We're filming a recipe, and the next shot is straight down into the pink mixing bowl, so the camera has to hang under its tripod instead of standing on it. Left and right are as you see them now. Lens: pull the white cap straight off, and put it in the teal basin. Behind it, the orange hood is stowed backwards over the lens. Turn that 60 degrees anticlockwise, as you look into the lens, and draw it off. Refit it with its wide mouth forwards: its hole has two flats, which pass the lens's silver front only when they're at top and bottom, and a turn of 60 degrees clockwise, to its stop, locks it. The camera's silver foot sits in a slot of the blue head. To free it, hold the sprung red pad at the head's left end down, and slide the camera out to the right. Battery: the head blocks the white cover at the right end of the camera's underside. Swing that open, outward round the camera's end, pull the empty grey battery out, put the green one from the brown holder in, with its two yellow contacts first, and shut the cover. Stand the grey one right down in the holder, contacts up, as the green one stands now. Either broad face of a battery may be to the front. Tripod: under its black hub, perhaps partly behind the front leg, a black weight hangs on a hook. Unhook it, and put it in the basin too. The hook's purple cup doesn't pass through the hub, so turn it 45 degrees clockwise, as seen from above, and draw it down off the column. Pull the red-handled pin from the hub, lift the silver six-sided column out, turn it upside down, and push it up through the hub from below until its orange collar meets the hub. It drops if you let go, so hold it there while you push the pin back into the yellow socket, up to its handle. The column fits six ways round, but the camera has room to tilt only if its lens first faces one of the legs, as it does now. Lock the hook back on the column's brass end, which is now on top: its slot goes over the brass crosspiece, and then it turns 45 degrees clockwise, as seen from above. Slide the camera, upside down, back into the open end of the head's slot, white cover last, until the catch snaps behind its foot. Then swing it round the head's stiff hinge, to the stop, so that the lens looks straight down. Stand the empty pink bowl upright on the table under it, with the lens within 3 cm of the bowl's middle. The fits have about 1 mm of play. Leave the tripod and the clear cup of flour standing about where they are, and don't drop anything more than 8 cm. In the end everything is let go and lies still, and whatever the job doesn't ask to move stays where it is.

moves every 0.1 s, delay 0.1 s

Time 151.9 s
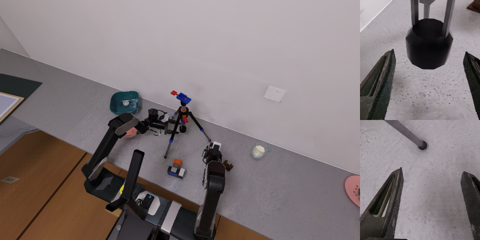C554 R547758388516545588596512476051 L501759422598514487487499401063

R479479517508489499500 L513501499
R479478516509489498500 L511502498
R475475516510487498500 L511502499
R478478513508490498500 L510502498
R478477512509490498500 L507501498
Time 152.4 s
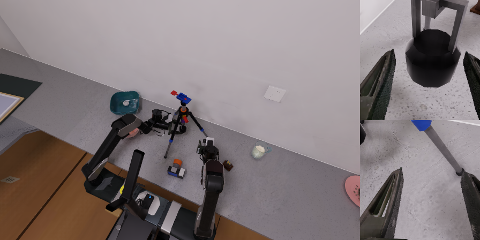C554 R535750395498535594599512498051 L506760421598514486486499401063

R473473512511487498500 L505500499
R478477510509490498500 L503500500
R478477508509490498500
R473474507511487498500
R478476507510490498500
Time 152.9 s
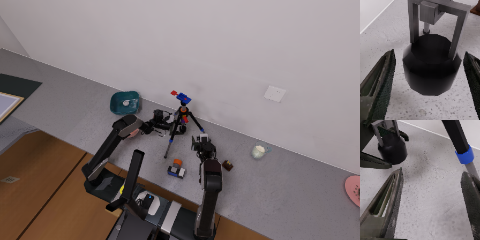C554 R523741399478522595597508521051 L507760421598514486486499401063

R480479507509492498500 L501500500500500500460
R479480507509492498500 L501500500500500500460
R480480507508492498500 L500500500500500500460
R488486505505495499500 L500500500500500500460
R493490509504498500500 L500500500500500500460
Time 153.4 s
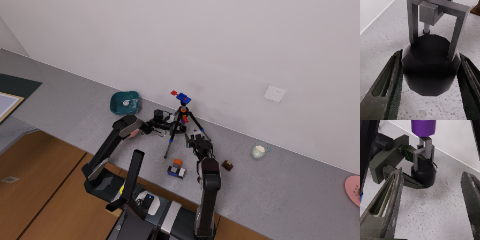C554 R514735401466514593594502534051 L507760421598514486486499401046

R494494512503499500500 L500500500500500500460
R494495512
R495495510
R496494509
R496494509503500499500
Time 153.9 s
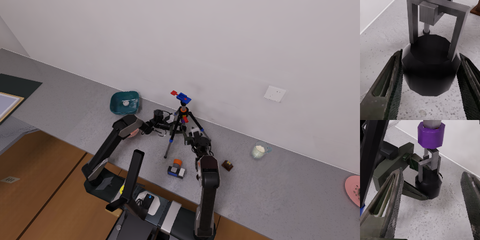C554 R511735406464513592593502536051 L507760421598514486486499401046

R497495509
R497496509
R498495507
R499495504
R501494502
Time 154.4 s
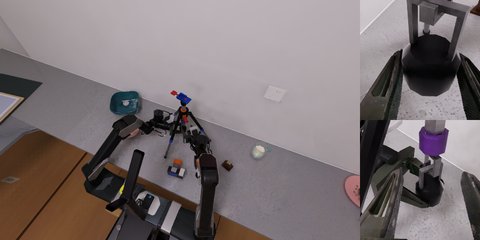C554 R510735408463513592593501537051 L507760421598514486486499401046

R501493502
R501493502
R501493502
R501495501
R500496501
R500498501
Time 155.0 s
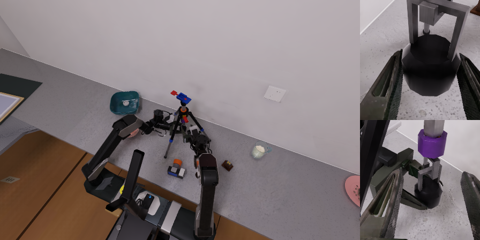C554 R510735409464512592593500536051 L507760421598514486486499401046

hold
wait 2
L500495500
L500491501
L500488500
L500486500
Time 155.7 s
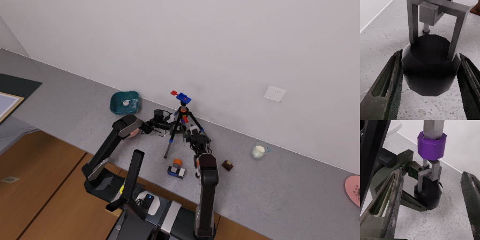C554 R510734409464511593593500536051 L507760421598515486486498401046

L500485500
L501486501502500497490
L501486501503500497490
L501488501503500497490
L501488500502501497490
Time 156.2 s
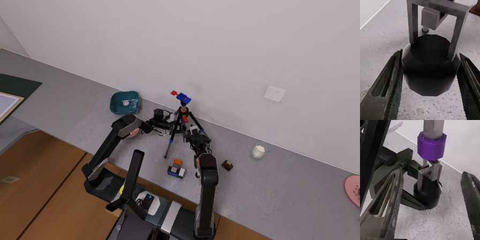C554 R510734409464511593593500536051 L507759421598516486487496401046

L501488500502501497490
L501489501503500498490
L500491500
L500494500
L500497500
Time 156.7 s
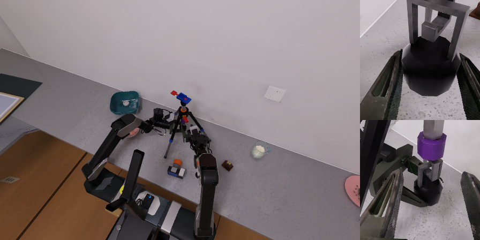C554 R510734409464511593593500536051 L507756421598514487487498401046

hold
hold
L495501503
L491501505
L486500507
L483500511
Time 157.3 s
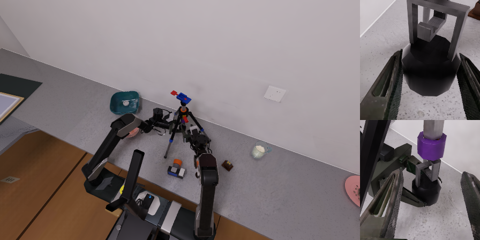C554 R510734409464511593593500536051 L506757421598514486486498401046

L473500512
L465500510
L468500509
L467500508
L464500506
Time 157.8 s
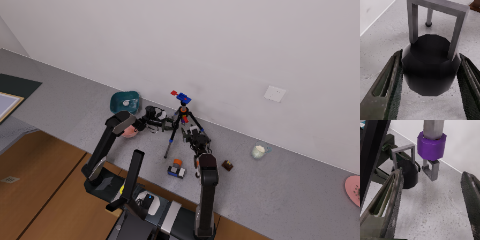C554 R510734409464511593593500536051 L494756425598514486486499401046

L460501507
L470501507
R500499499 L473500513498496501490
R500499498 L471500519496494503490
L475500518497495503490
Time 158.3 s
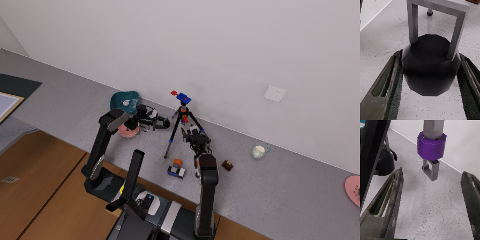C554 R510734409464511593593500536051 L478756430598515489489496401046

R504493494499500500482 L484499520497494503490
R507487489499500500482 L492499522495492504490
R508475484500501500490 L494497525495491505490
R508468482 L493495526496491504490
R503463486 L490494531495488505490
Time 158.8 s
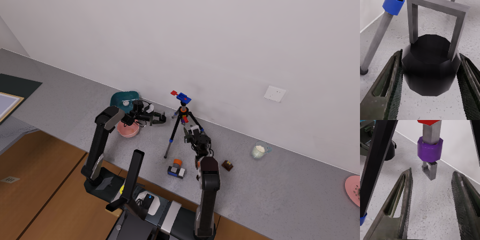C554 R511729405464513593593501536034 L474756439598521499501491400046

R499462491 L487494536494486507490
R497470495 L488494529495489506490
R497478496501500499500 L489495522496492504490
R497485497 L489499520496492504490
R498490499 L487502522496491504490
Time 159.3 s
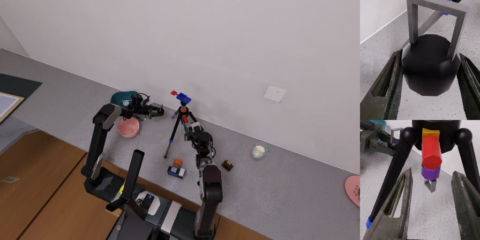C554 R511717402465513593594500535034 L470754452594532514520484403046

R499494499 L487502522495491504490
L482504526493488506490
L478505531492486508490
L482503525495489506490
L480502523495489506490
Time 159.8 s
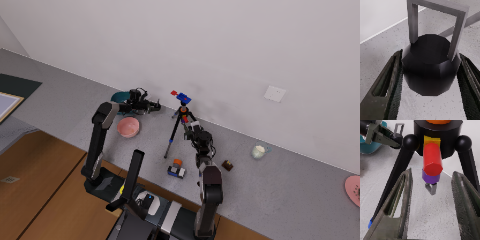C554 R511715402465513593594500535034 L463754463586543528539479411046

L474503525493487508490
L478502521495490506490
L476501520495489505490
L471504521493486507490
L477503517495489506490
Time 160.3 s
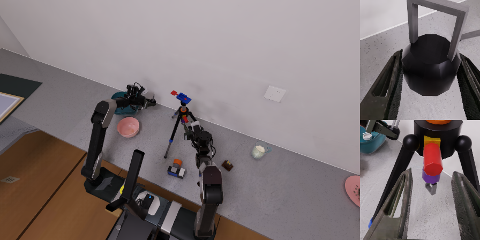C554 R511715402465513593594500535034 L452754474572557540560477424046

L473502516495489506490
L469503516493487507490
L474503514495489506490
L471502513495489506490
L466502511493487508490
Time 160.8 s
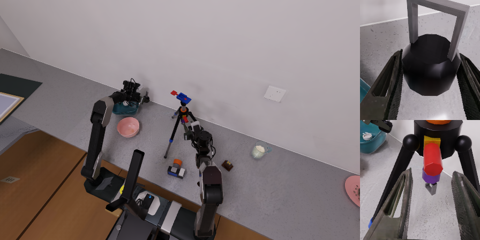C554 R511715402465513593594500535034 L442754480558566547575479437046

L471501509495490506490
L469501508496489506490
L464503505494487508490
L469503504495489506490
L468503503495489506490
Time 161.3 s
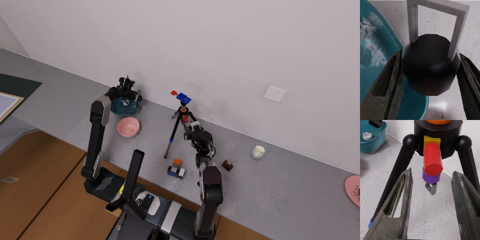C554 R511715401465513593594500535034 L427754483540577550587485454046

L465506500494488508490
L467506500495489507490
L471505499496491506490
L475504498496492505490
L477504498496493504490
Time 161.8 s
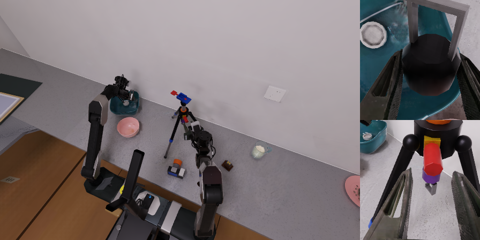C554 R511715401465513593594500535034 L414755483522584550595493470046

L481504498496494504490
L484504498497495503490
L487504499498496502490
L490504499498497502490
L490503499498497502490
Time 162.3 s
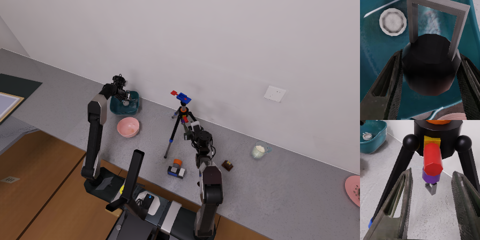C554 R511715401465513593594500535034 L407755483514586548597497477046

L490503499498497502490
L488503498498496502490
L488504498498496502490
L491504498498497502490
L493503498
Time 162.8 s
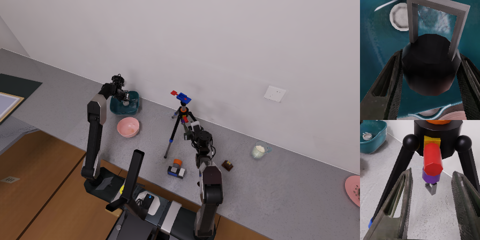C554 R511715401465513593594500535034 L404755482509587548598500481046

L495502499
L496502500
L496502500
L496503500
L497503499
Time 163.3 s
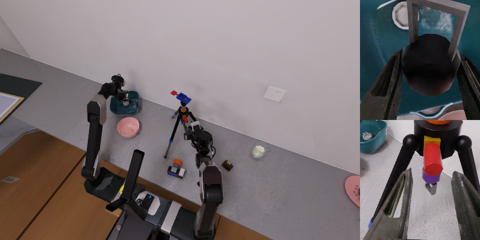C554 R511715401465513593594500535034 L404755482509587548598500481046

L498502499
hold
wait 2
L502514499497500500490
L505526499494501501490
L506536498493501501490
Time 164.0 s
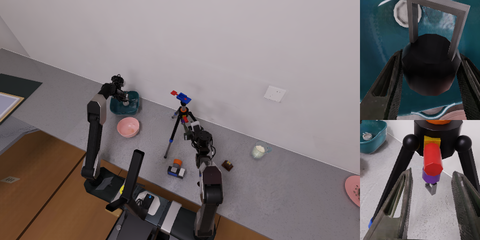C554 R511715401465513593594500535034 L403758482508589546598500482046

L506539497492501501490
L506532497493501501490
L506524499495501501490
L506518500
L505515499498501500490
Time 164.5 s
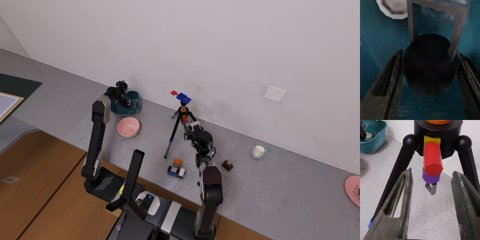C554 R511715401465513593594500535034 L404774481506593535598500482046

L505512499
L504509499499501500490
L504507500
L505507500
L505507500
